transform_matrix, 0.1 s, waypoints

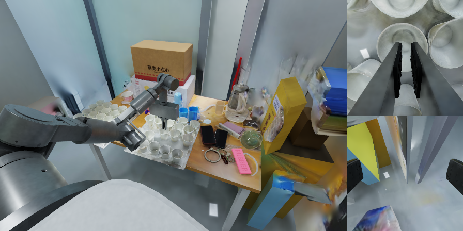R 617 -426 -32, 74 1 -68, 0 -100 -1, 94. L 590 563 92, 0 0 -100, 28 -96 0, 9. Base. Head 40 37. Camera 44 38 758, 61 51 -61, 63 -77 -1
right matrix: 0.678 -0.002 0.735 0.617 -0.009 -1.000 0.006 -0.426 0.735 -0.011 -0.678 -0.032; gripper: 0.094
left matrix: 0.959 0.283 -0.005 0.590 0.283 -0.959 -0.003 0.563 -0.006 0.002 -1.000 0.092; gripper: 0.009
base: 0.000 0.000 0.000
head: 0.693 0.652

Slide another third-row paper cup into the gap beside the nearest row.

right matrix: 0.678 -0.002 0.735 0.617 -0.010 -1.000 0.007 -0.425 0.735 -0.012 -0.678 -0.033
left matrix: 0.957 0.289 -0.001 0.591 0.289 -0.957 -0.006 0.564 -0.003 0.005 -1.000 0.088; gripper: 0.008
head: 0.689 0.652
